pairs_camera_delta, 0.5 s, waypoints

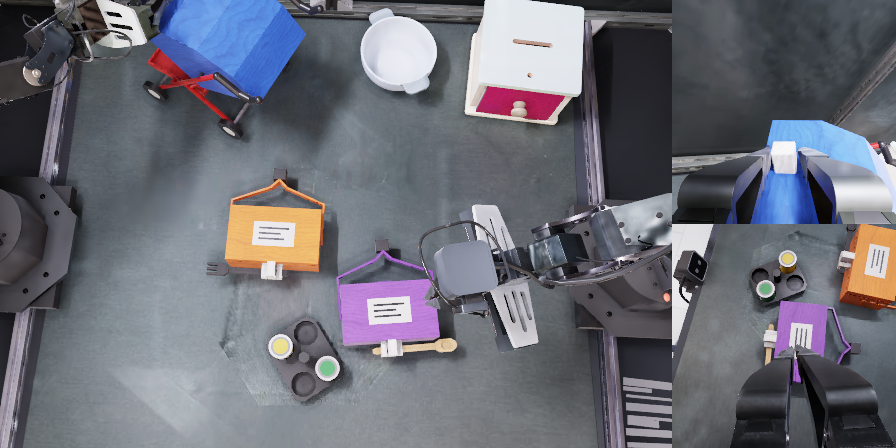R 112 86 718, -64 35 68, -22 -94 27, 0. L -230 -310 822, 51 -69 52, 83 24 -50, 20. Camera 939, 1 -26 -97

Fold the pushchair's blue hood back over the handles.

L: position x=+43 y=+16 z=-26 rotation rx=+8.1 ry=-17.6 rz=+4.4 grip=-1
